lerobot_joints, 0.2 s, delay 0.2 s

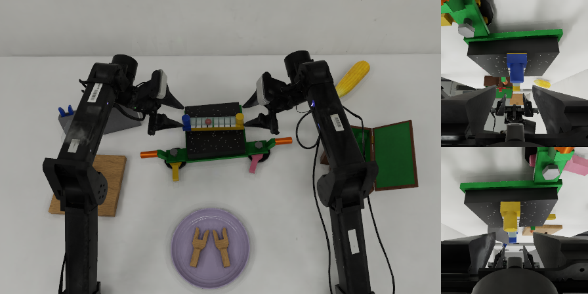R joints 12 144 150 -81 -50 -73, 480 -72 126, -2 79 -61, -100 -2 0, 53. L joints -7 141 139 -80 52 79, 479 109 127, 0 -79 -61, 100 1 -1, 53. Camera -18 -20 885, 47 2 -88, 1 -100 -2
{"right_j1.pos": 12.3, "right_j2.pos": 144.3, "right_j3.pos": 149.7, "right_j4.pos": -81.2, "right_j5.pos": -49.5, "right_j6.pos": -72.9, "right_grip.pos": 60, "left_j1.pos": -6.5, "left_j2.pos": 140.5, "left_j3.pos": 139.5, "left_j4.pos": -79.8, "left_j5.pos": 51.8, "left_j6.pos": 78.6, "left_grip.pos": 60}

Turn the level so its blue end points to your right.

{"right_j1.pos": 16.0, "right_j2.pos": 145.1, "right_j3.pos": 143.5, "right_j4.pos": -70.0, "right_j5.pos": -48.6, "right_j6.pos": -68.4, "right_grip.pos": 61, "left_j1.pos": -6.5, "left_j2.pos": 140.5, "left_j3.pos": 139.4, "left_j4.pos": -79.8, "left_j5.pos": 51.8, "left_j6.pos": 78.6, "left_grip.pos": 61}
